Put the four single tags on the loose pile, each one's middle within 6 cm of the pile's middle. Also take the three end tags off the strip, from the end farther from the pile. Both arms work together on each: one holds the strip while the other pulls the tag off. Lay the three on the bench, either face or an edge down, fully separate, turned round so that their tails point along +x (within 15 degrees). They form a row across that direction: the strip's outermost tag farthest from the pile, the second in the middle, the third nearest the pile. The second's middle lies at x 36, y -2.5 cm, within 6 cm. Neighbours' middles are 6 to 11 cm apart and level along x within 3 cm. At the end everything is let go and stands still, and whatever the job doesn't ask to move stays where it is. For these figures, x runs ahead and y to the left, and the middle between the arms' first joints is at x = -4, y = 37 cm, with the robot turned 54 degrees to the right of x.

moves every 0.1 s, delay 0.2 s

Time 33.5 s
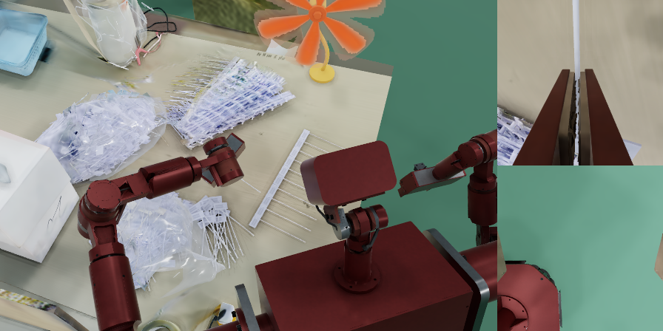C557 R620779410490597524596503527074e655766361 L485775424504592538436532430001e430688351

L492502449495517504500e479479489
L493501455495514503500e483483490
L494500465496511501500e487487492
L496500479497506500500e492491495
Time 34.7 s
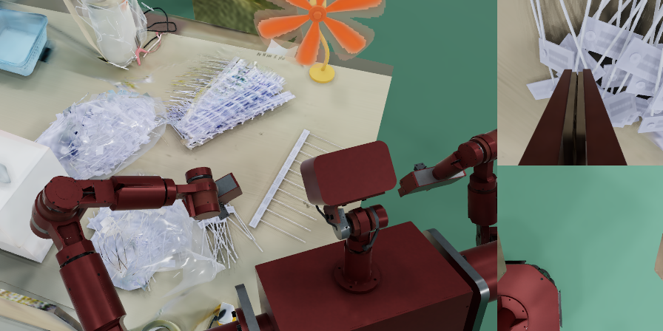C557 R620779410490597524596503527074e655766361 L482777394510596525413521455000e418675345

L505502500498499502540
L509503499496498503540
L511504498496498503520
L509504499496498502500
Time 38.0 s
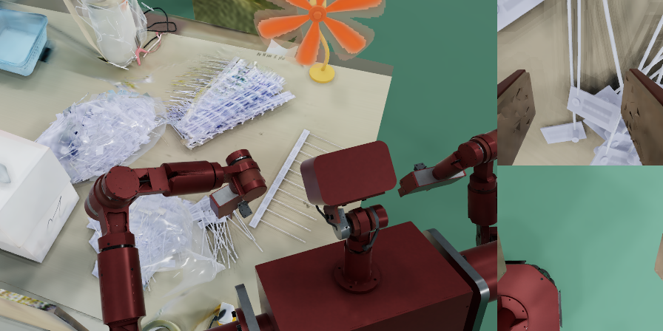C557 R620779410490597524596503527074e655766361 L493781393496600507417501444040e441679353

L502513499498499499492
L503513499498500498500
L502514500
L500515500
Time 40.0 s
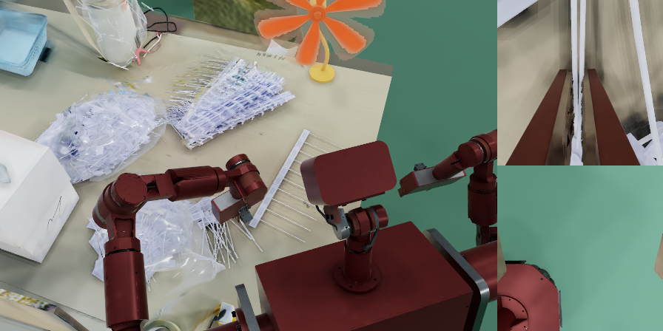C557 R620779410490597524596503527074e655766361 L494791393498600503417500444003e443686354

L496477499
L492478496e486489497
L495487497e490496498
L499497499
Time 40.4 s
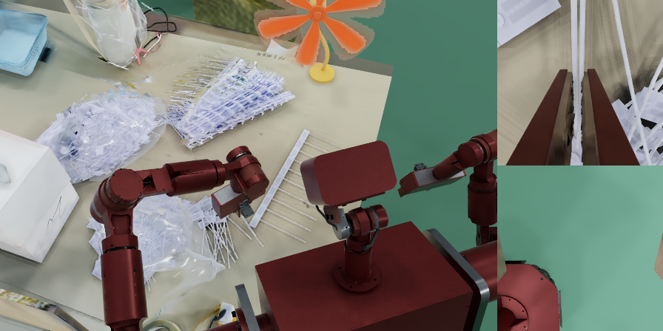C557 R620779410490597524596503527074e655766361 L494782393499600503417500445003e442682354

hold
hold
hold
hold
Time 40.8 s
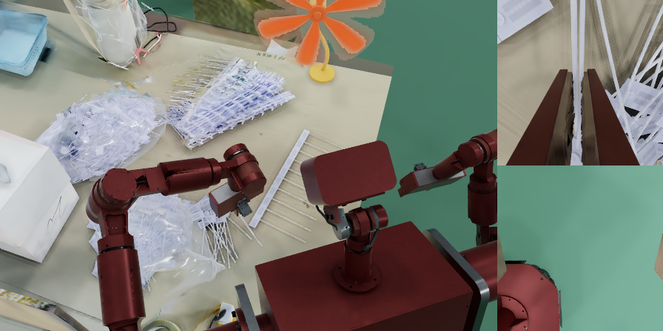C557 R620779410490597524596503527074e655766361 L494780392499600503417500445002e440681353

hold
hold
L494499499502501501500
L488499498504503502500
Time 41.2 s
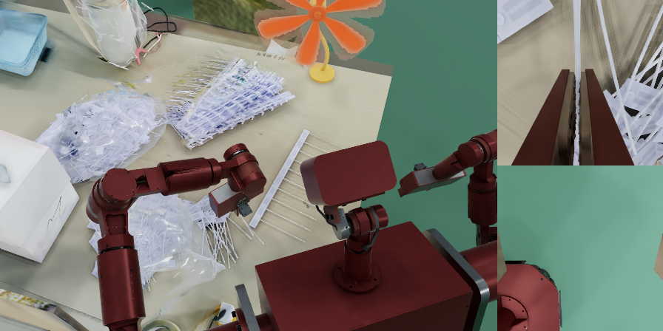C557 R620779410490597524596503527074e655766361 L494780392499600503417500444001e439680353

L486499498504504502500
L486499498504504502500
L486500498504505502500
L487500498503505502500
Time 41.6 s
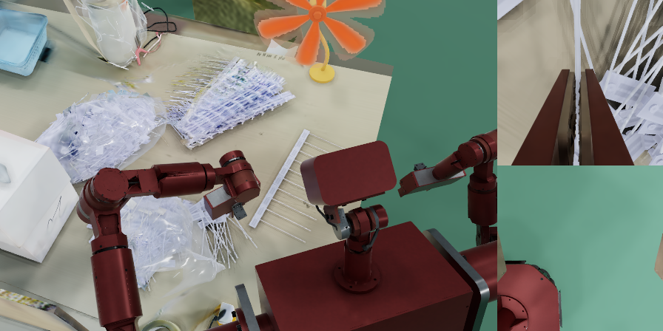C557 R620779410490597524596503527074e655766361 L489780391496600507414501448001e436679352

L487499497503504502500
L487499497504504502500
L487499498504504502500
L490504498502502501500
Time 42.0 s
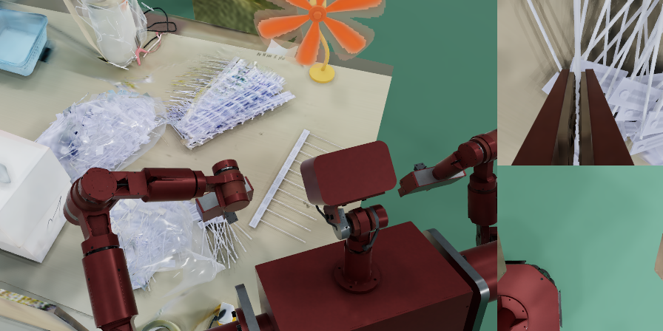C557 R620779410490597524596503527074e655766361 L484780390494599513411501454001e431677351

L492508498
L495506499
L498505500
L500505500
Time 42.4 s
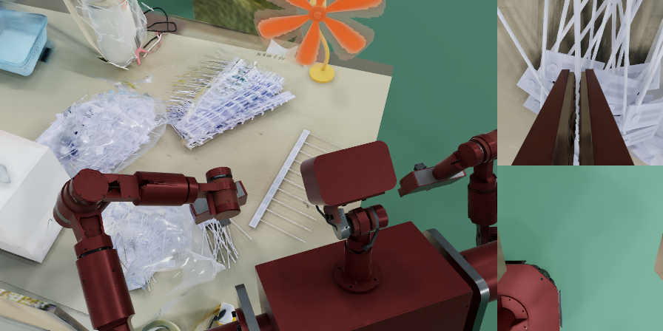C557 R620779410490597524596503527074e655766361 L480781389493598516410501456001e428676350

L500503500500500500515
L500501500500500500515
L500500500500500500505
hold
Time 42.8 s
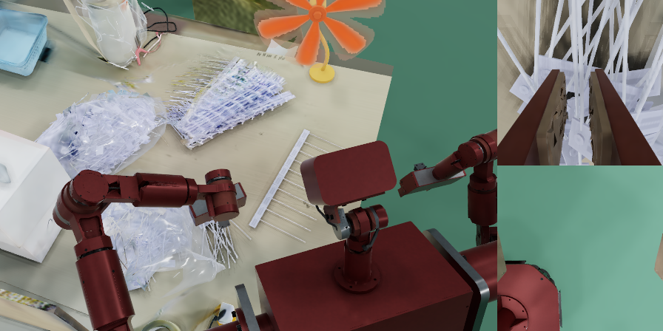C557 R620779410490597524596503527074e655766361 L479783389493598516410501457012e428677350

hold
hold
L500492500500500500522
L500484500500500500522
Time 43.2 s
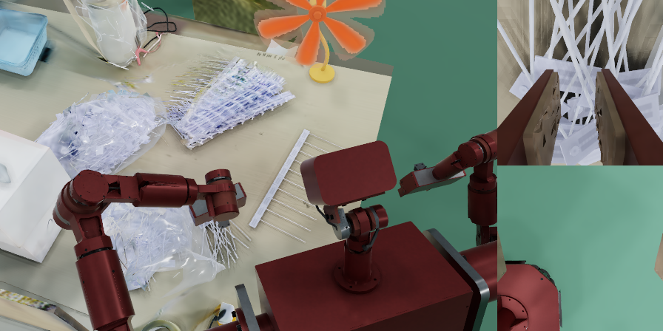C557 R620779410490597524596503527074e655766361 L479783389493599516410501457015e428677350

L506478502500500500506
L511475504
L508485502
L502496500
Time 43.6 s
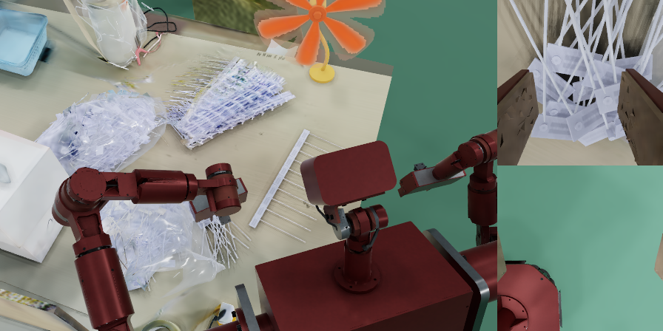C557 R620779410490597524596503527074e655766361 L481776390493599516410501456037e428674349

hold
hold
L502501501501503500500e502500501
L509504501501511500500e504502502
L518507502502521500500e506505503
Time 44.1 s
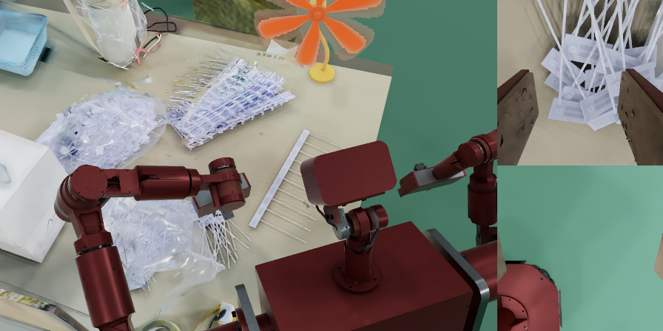C557 R620779410490597524596503527074e655766361 L482773390493598516410501457037e430672349

L525510501503529500500e507507504
L530511499503533500500e508507504
L532511497504535500500e509508504
L533511496504535499500e508507503
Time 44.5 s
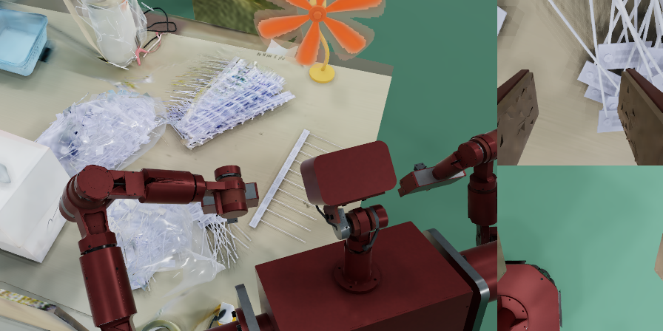C557 R620779410490597524596503527074e655766361 L490776391499598521400502490037e432673350

L530509494504531499500e507507503
L523506494504524500500e506505502
L514504496502515500500e504503502
L506502498501505500500e502502501
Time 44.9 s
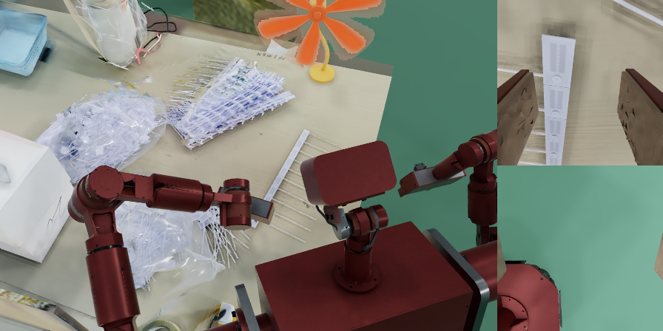C557 R620779410490597524596503527074e655766361 L503780389511596525407501538037e435676351

hold
hold
hold
hold
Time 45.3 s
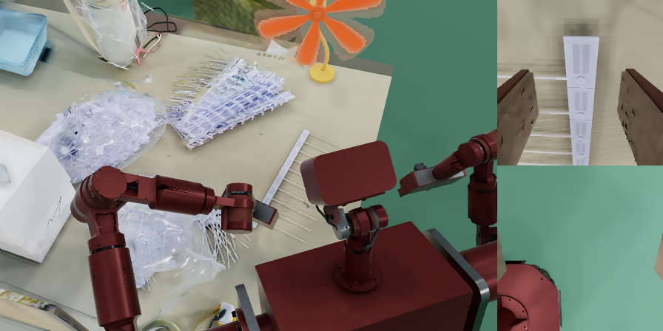C557 R620779410490597524596503527074e655766361 L506781388513596525411500546037e436677352

L499503500
L498507500
L499508499
L499507499
L499506499
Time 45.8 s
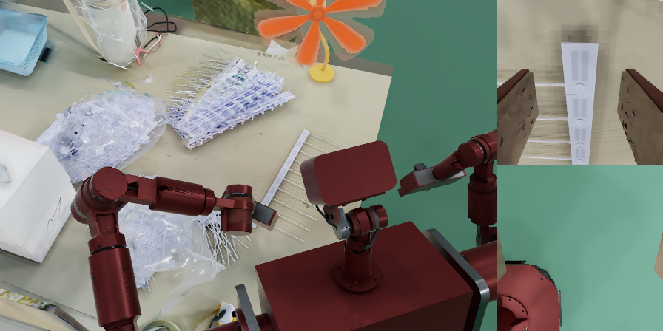C557 R620779410490597524596503527074e655766361 L506783388513596525411500546037e436678352

L499504500
L500504500
L500505500
L500504500
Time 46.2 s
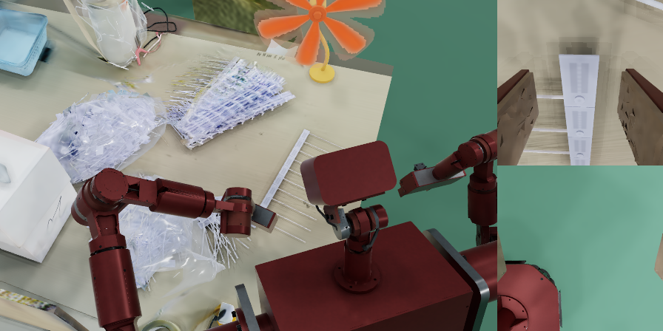C557 R620779410490597524596503527074e655766361 L505785388513596525411500546037e436680352

L500504500
L500503500
L500503500
L500503500
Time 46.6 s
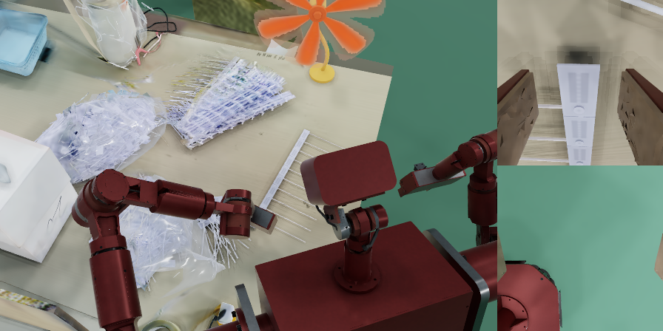C557 R620779410490597524596503527074e655766361 L505787388513596525411500546037e436681352

L500503500
L500502500
L500502500
L500502500
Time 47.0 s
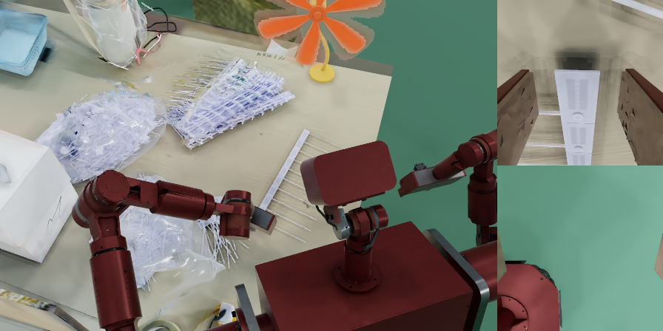C557 R620779410490597524596503527074e655766361 L505788388513596525411500546037e436682353

L500502500
L501502500
L501503500
L500503499
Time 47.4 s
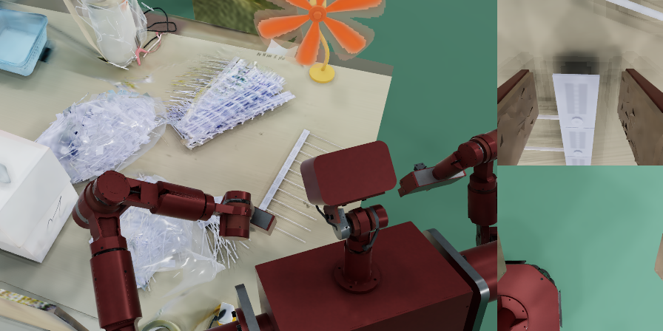C557 R620779410490597524596503527074e655766361 L505789388513596525411500546037e436682353

L500502500
L500502500
L500502500499500500493
L500501500499500500493
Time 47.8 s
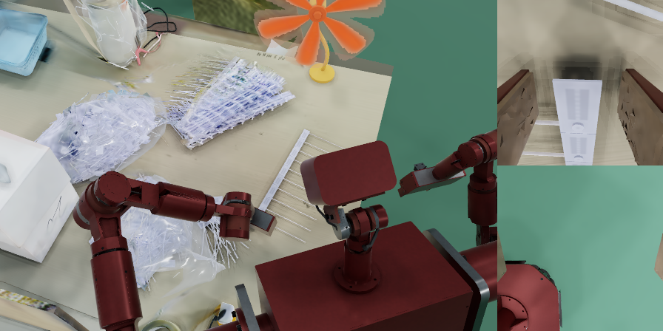C557 R620779410490597524596503527074e655766361 L505790388513596525411500546037e436683353

L500500500500500500485
L500500500500500500485
L500500500500500499486
L500500500500500499488
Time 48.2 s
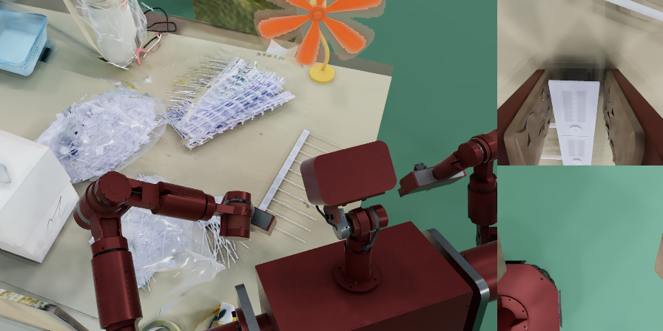C557 R620779410490597524596503527074e655766361 L505790388513596525411500546021e436683353

L500500500500500500489
L500500500500500500493
L500500500500500500493
L500500500500500500493
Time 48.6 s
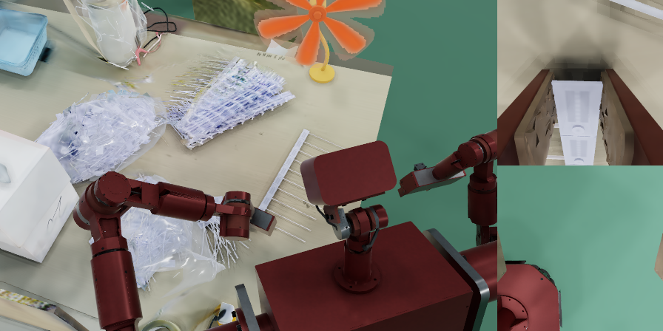C557 R620779410490597524596503527074e655766361 L505790388513596525411501546019e436683353

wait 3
R501501500e502500498
R504504499e507501494
R509507499501499502500e514502487
R514510498501498503500e522502479
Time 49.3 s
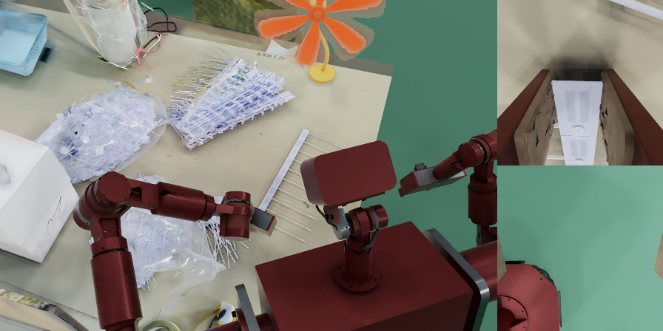C557 R620779410491597524596503527074e656766360 L505790388513596525411501546019e436683353

R519512496501499503500e528501474
R522512495502499504500e534498468
R526511493503498504500e539495463
R529508492504497504500e543489460
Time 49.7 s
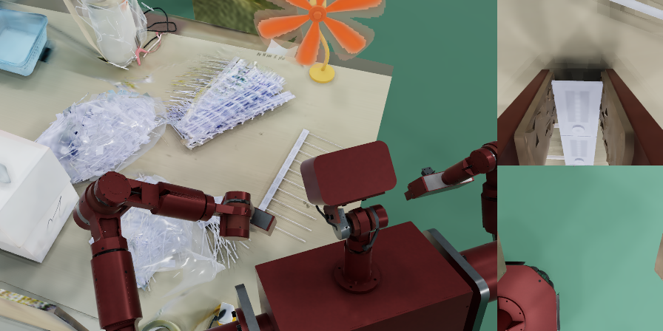C557 R626784409486596526596507528074e665766352 L505790388513596525411501546019e436683353

R530504492504497504500e546483458
R530498492505497504500e548475458
R528491493507497504500e549467458
R525484494507496505500e548459461
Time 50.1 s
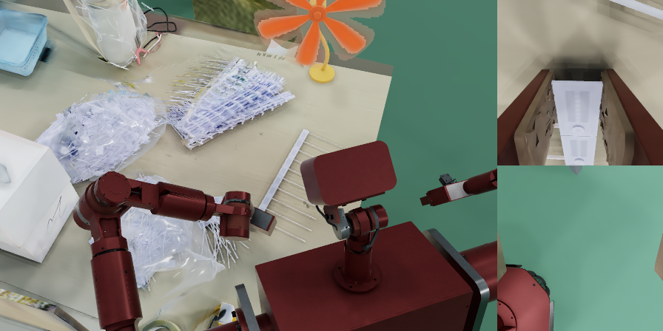C557 R638786407478592532594511533074e683761335 L505790388513596525411501546019e436683353

R520477496507495505500e546452467
R514470499508494505500e543446473
R506465501508493506500e539441480
R496461503508492507500e534438489
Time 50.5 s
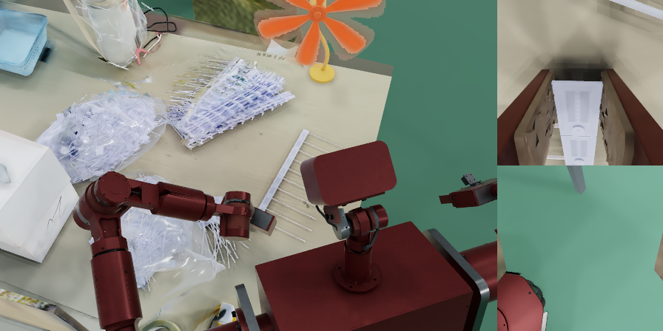C557 R646779405470587539591514539074e701746321 L505790388513596525411501546019e436683353

R487458505507492507500e529437499
R478458507506492508500e524438509
R470459509505491510500e518441516
R463461509504492511500e513445522
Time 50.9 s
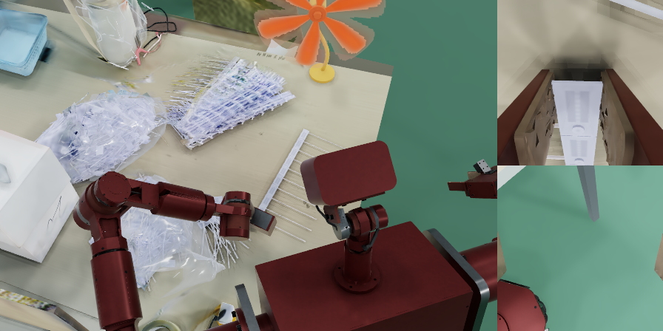C557 R644759408455577546584518552074e716718317 L505790388513596525411501546019e436683353

R459464509502493512500e508452528
R457469508501494513500e503459531
R457473508500495513500e500467533
R459477507498496512500e497474534
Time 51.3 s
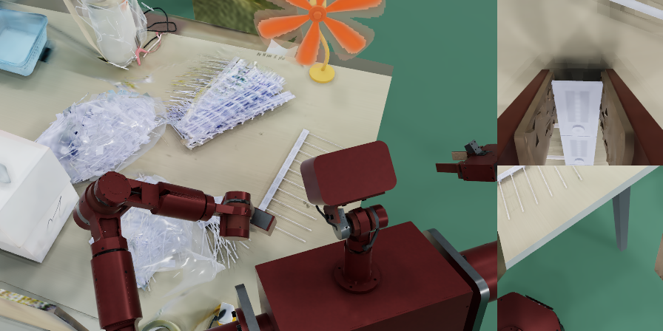C557 R628743412438564545573528562074e721697327 L505790388513596525411501546019e436683353

R462480507498498512500e495480533
R466485507498499511500e495486529
R472490506497499509500e494491526
R478492504497500507500e495495521
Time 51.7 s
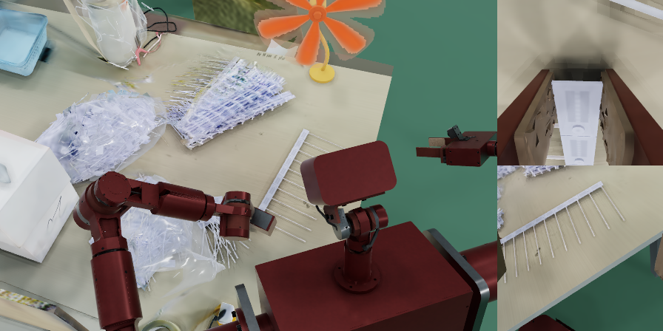C557 R612732416426552541565541565074e720686340 L505790388513596525411501546019e436683353

R484495503498500505500e496497515
R491497502499500503500e497498509
R496499501e499500503
hold
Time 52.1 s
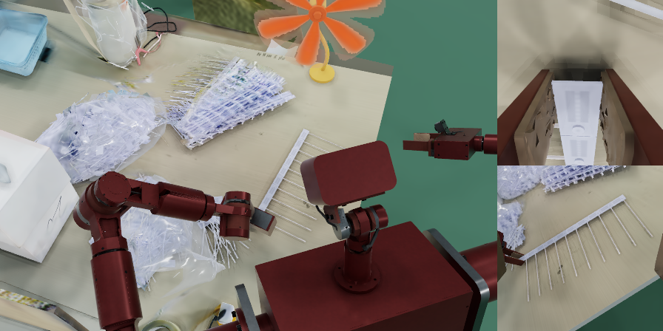C557 R603729417421546539560548564074e719684348 L505790388513596525411501546019e436683353

hold
hold
hold
R500501502501499499500e499500502
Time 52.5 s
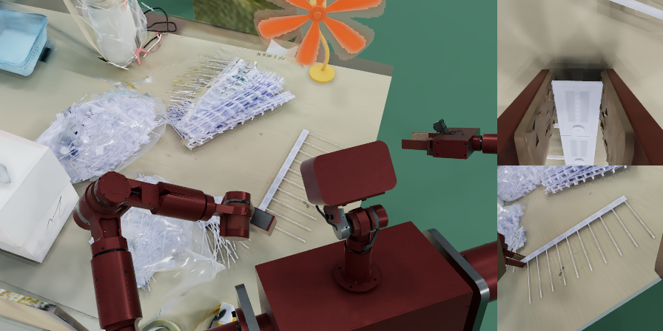C557 R603729418420546539560549563074e718684349 L505790388513596525411501546019e436683353

R499503509503497496500e497499510
R498505519507495492500e493498521
R495506529511492488500e489498531
R492506539514491485500e483499540
R489506548516490483500e477500547
